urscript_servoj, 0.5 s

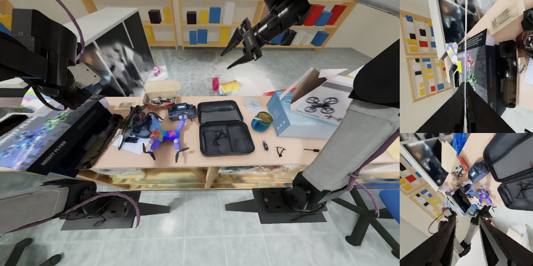R joints 12 112 118 -76 -46 56, 388 -107 291, 8 75 -65, -56 -51 -66, 39. L joints -6 66 54 -42 -47 36, 286 403 238, 47 69 -55, -19 -53 -82, 2. Camera -21 -3 458, 57 -2 -82, -2 -100 1
servoj([0.2016, 1.9621, 2.0555, -1.3307, -0.8084, 0.9788]) # right
rq_move(143) # right
servoj([-0.1082, 1.1565, 0.9400, -0.7354, -0.8258, 0.6198]) # left
rq_move(249) # left

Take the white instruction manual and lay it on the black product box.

servoj([0.2016, 1.9621, 2.0555, -1.3307, -0.8084, 0.9815]) # right
rq_move(141) # right
servoj([0.0928, 1.1460, 0.8387, -0.6132, -0.9243, 0.7436]) # left
rq_move(255) # left
